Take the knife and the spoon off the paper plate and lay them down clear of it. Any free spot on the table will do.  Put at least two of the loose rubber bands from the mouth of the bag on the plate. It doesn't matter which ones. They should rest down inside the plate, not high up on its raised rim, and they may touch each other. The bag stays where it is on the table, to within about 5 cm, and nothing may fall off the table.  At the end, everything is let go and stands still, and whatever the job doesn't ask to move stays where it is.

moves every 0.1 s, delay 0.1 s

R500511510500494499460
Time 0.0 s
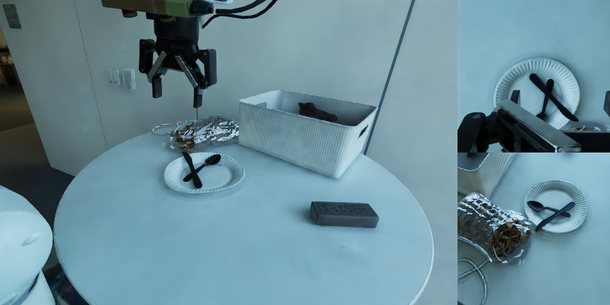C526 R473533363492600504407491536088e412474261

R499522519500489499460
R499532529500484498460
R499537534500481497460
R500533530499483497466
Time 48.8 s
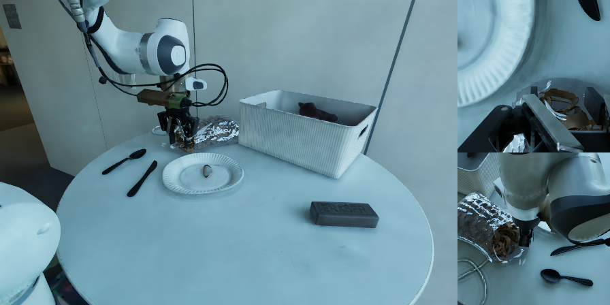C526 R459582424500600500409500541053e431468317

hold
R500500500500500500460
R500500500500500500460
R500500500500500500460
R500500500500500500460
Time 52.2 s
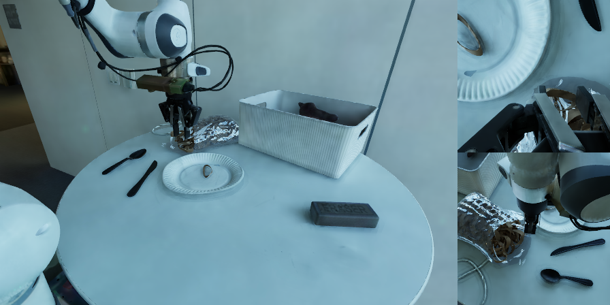C526 R462572419500600500409500541036e429466310

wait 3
R505502487
R510503473
R511503471
R512503461
R512503454
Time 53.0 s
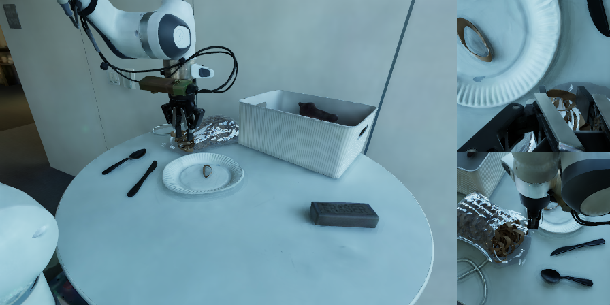C526 R466573414500600498409500542036e429466307

R513503448
R509502459
R509503458
R510504457503499499490
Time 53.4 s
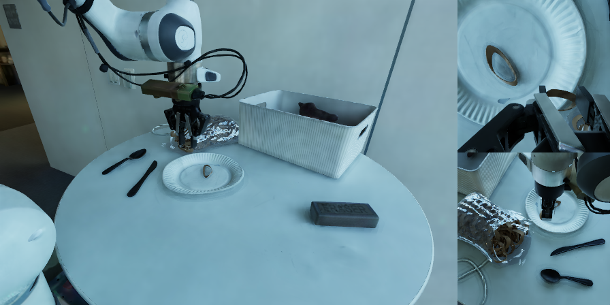C526 R470573402499600497409500542036e427465300

R513506453503499499490
R514512453503499499490
R513515457503499498490
R511517463503499497490
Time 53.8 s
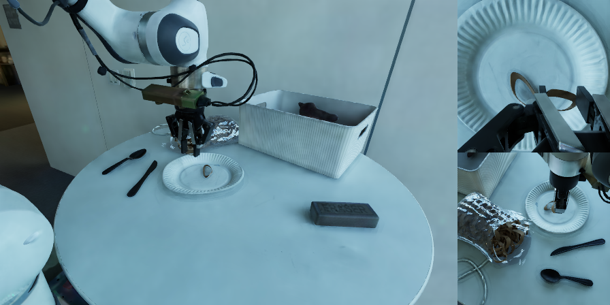C526 R474575390497600497409498542036e425465293

R507514474503498497490
R505515482503498497490
R504516488503498497490
R504517490503499497490
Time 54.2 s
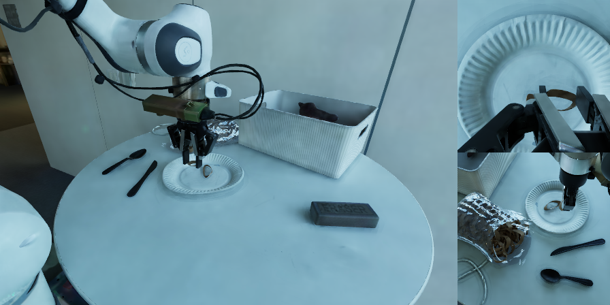C526 R475579384497600498409498542036e424465290

R504517491502499497490
R504515492502499497490
R504514494502498497490
R504514496502498497490
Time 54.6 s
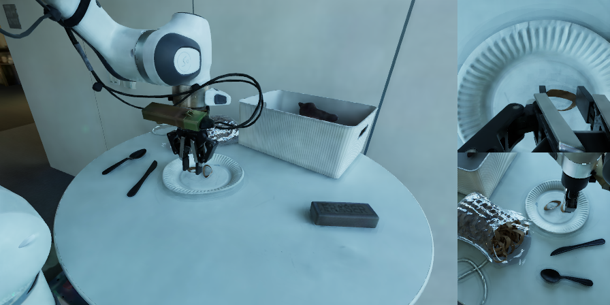C526 R475582383497600498409498542036e424465290

R504514496502498497490
R505514497502499497490
R505512497501499497490
R505510498501499497490
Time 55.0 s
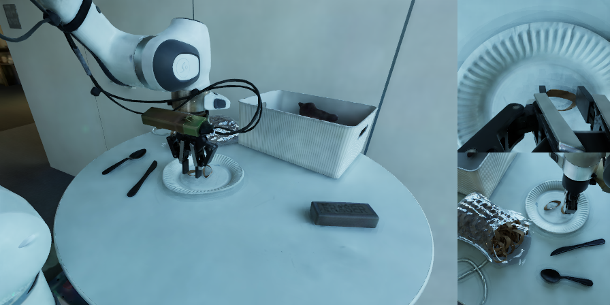C526 R475585382497600499409498542036e424465290

R505508498501499497517
R505507499502499497517
R504506498502499497517
R504506498501499498510
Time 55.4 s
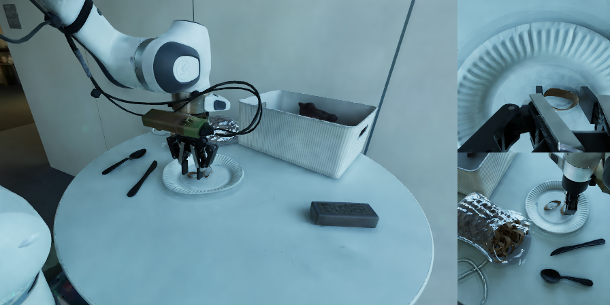C526 R476585383498600499409499542052e424465290

R503505498
R501503499
hold
R498500501
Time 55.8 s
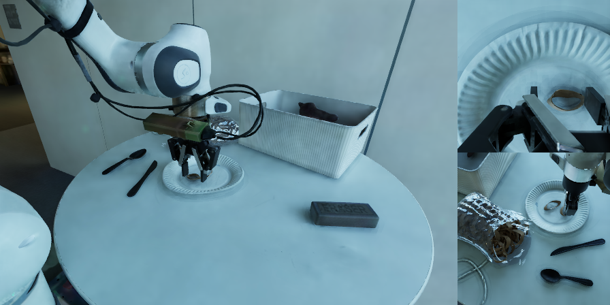C526 R477587382500600499409500541054e424465290

R498500501
R498499501
hold
hold
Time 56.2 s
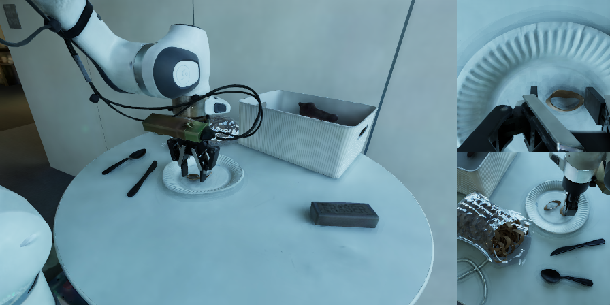C526 R476587382499600499409500541054e424465289

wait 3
R500483500
R500468500
R500446500500500500534
R499430499500500500534
R499421498500500500531
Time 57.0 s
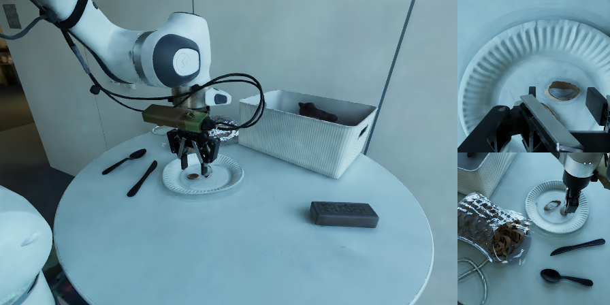C526 R477577383500600500409500541066e422466286

R498419497500500500522
R497442497499500500512
R496466498
R496487498
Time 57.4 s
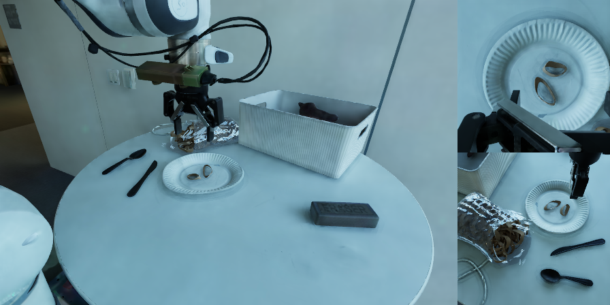C526 R478557382501600502409500541088e419467279

R496497499
R497498499
R498498501
R500498502
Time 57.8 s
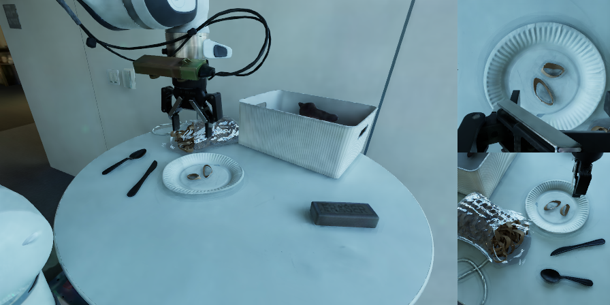C526 R476557381500600500409500540088e419467278

R501499502
hold
hold
hold
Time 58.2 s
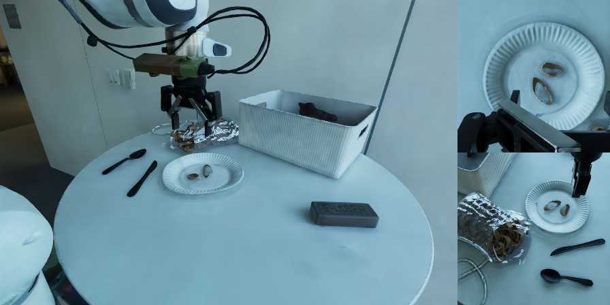C526 R476557382500600499409500541088e419467279

hold
hold
hold
hold
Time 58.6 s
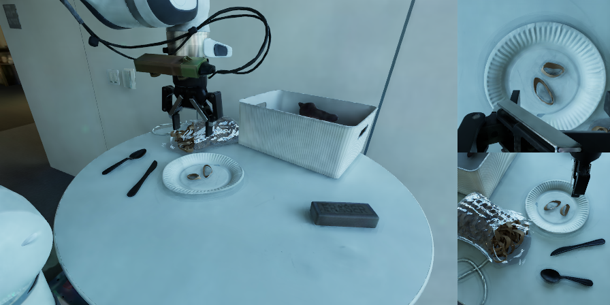C526 R477557382500600499409500541088e419467279

hold
hold
hold
hold
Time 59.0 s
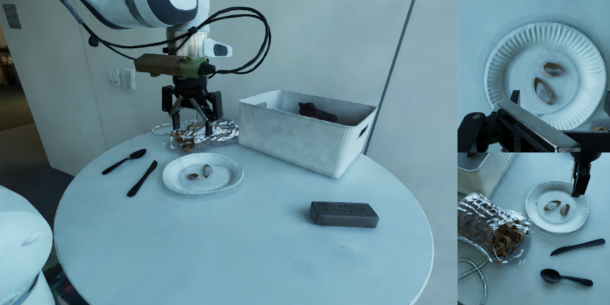C526 R477557382500600499409500541088e419467279

hold
hold
hold
hold
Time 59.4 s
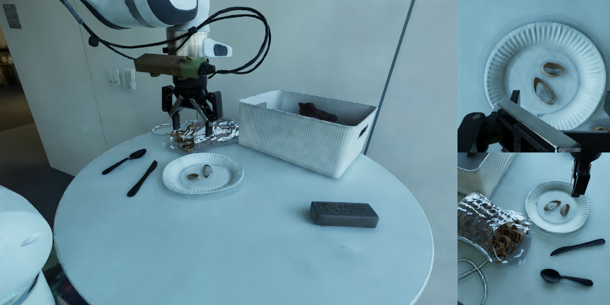C526 R477557382500600499409500541088e419467279

hold
hold
hold
hold
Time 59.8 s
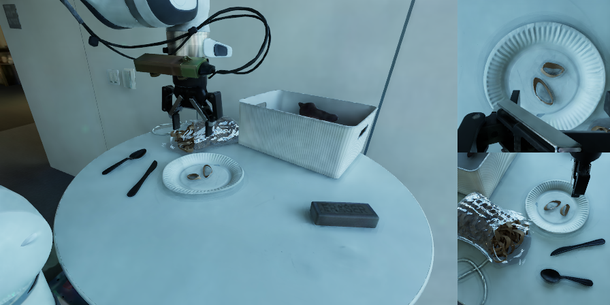C526 R477557382500600499409500541088e419467279

done
